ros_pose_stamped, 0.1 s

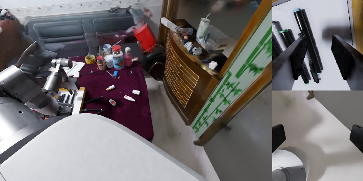R 361 -370 52, 43 1 -90, -2 -100 -1, 94. L 314 837 65, 3 6 -100, 40 -92 -4, 34. Base. Head 34 49. Camera 50 36 870, 54 38 -75, 57 -82 -1
right_pose: {position: {x: 0.3614, y: -0.3696, z: 0.0524}, orientation: {x: -0.975, y: 0.010, z: -0.221, w: 0.005}}
right_gripper: {position: 0.0936}
left_pose: {position: {x: 0.3135, y: 0.8366, z: 0.0649}, orientation: {x: -0.979, y: -0.202, z: -0.020, w: 0.025}}
left_gripper: {position: 0.0336}
base: {forward: 0.0000, left: 0.0000, turn_left: 0.000}
head: {pan: 0.601, tilt: 0.848}

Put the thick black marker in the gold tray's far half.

left_pose: {position: {x: 0.3549, y: 0.8118, z: 0.0756}, orientation: {x: -0.998, y: -0.054, z: -0.027, w: 0.036}}
left_gripper: {position: 0.0317}
base: {forward: 0.0000, left: 0.0000, turn_left: -0.001}
